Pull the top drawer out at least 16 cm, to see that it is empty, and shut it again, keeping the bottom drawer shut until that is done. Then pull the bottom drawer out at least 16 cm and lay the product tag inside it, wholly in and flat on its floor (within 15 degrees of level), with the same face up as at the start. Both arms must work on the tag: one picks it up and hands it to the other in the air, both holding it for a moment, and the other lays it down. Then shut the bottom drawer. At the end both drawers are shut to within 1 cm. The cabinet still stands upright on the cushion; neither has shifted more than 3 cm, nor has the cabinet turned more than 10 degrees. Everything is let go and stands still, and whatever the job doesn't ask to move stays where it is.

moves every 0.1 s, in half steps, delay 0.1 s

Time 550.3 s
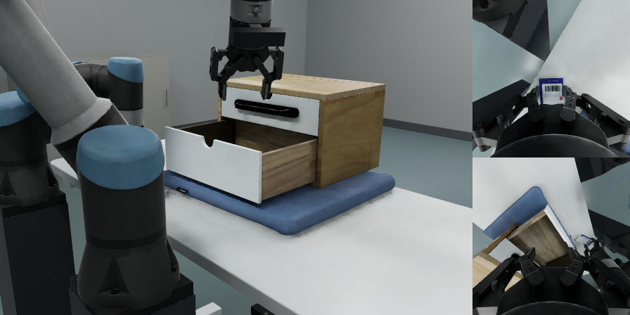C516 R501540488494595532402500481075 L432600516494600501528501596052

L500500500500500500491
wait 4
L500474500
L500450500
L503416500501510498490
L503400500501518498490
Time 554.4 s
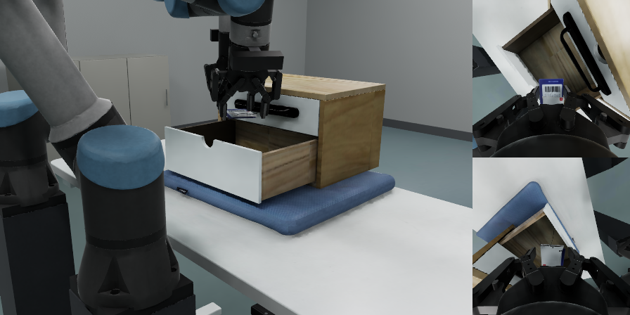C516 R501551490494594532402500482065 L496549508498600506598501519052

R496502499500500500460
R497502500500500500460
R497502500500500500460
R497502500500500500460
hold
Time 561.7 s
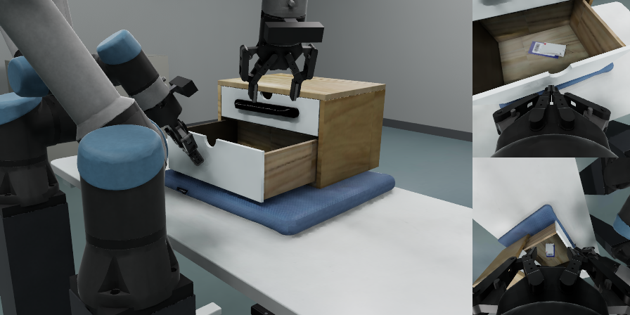C516 R514538473494595532402500481068 L477576503550583524543500410001

L575504574510500483499
L583504583510500480499
L583504583510500480499
L581504581510500480499
L580504580512500481499
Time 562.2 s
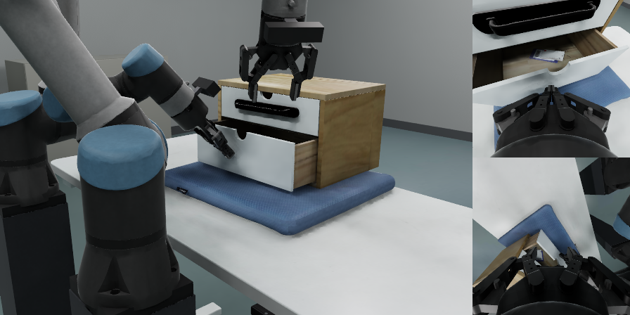C516 R514538473494595532402501481068 L494576519562573529543500410001

L563506565509498484499
L549504552506500489499
L530504533503500492499
L524502528
L512504514
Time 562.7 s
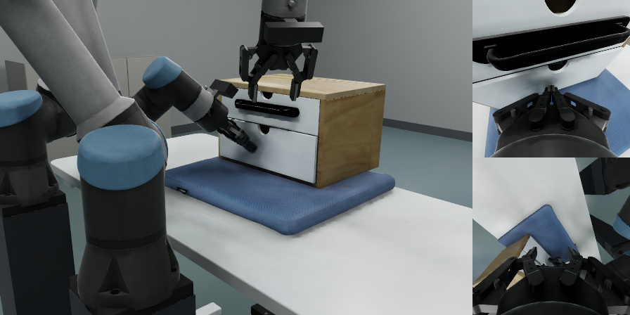C516 R514538473494595532402500481068 L507577531569565532542499409001

L506502509
L499504504
L499502504
L498502503
L498502503
L498502503
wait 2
L482496487
L466490472
L440472460500500500540
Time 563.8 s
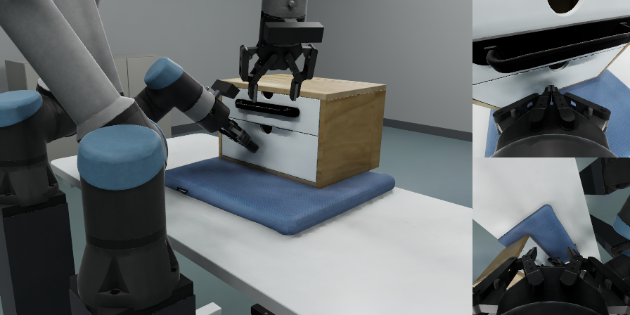C516 R514538473494595532402500481068 L506577531569565533543500410001

L426460459501500498540
L413444469501500498540
L412436481500500500540
L411432488498500499540
L417436487498500499540
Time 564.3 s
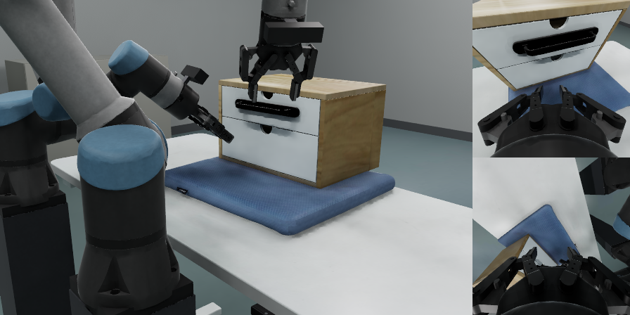C516 R514538473494595532402500481068 L488566525569565533543501410043

L433450489498500499536
L449460491498500499525
L472480494498500499513
L488492496
hold
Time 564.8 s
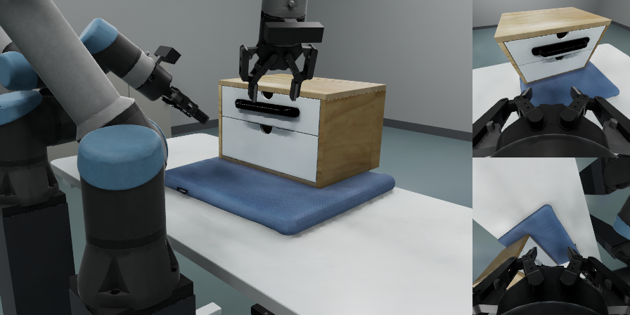C516 R514538473494595532402500481068 L476557523569564533543500410085

hold
hold
hold
hold
hold
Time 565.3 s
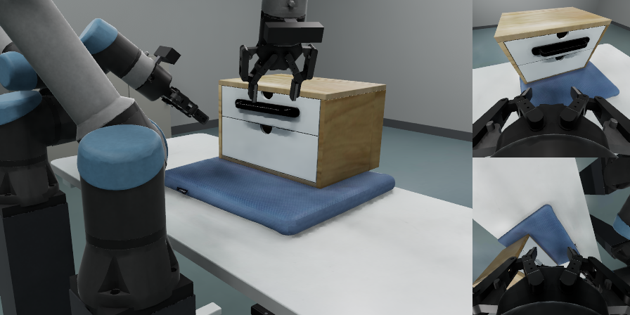C516 R514538473494595532402500481068 L476557523569564533543500410085

hold
hold
hold
hold
hold
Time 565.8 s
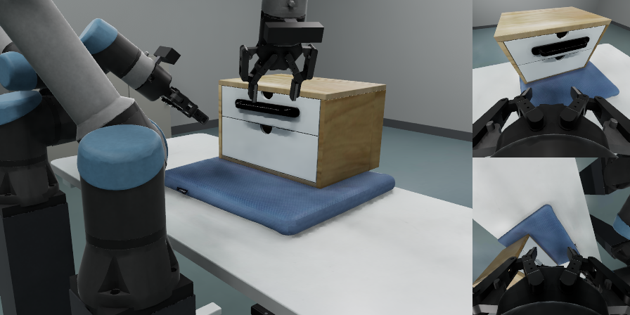C516 R514538473494595532402500481068 L476557523569564533543500410085

hold
hold
hold
hold
hold
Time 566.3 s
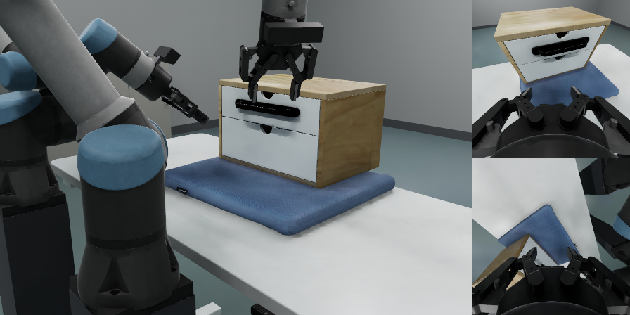C516 R514538473494595532402500481068 L476557523569564533543500410085

done
